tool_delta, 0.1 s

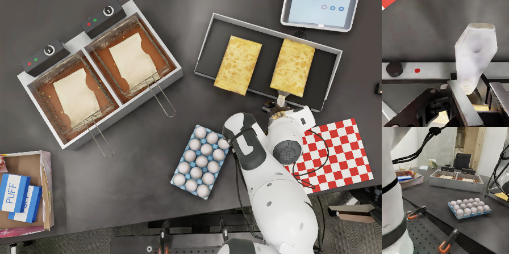R 274 1007 213, 19 82 54, -94 0 33, 32. Camera 1072, -5 99 13, 100 5 0

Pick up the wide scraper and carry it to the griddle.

R501498499501496497468
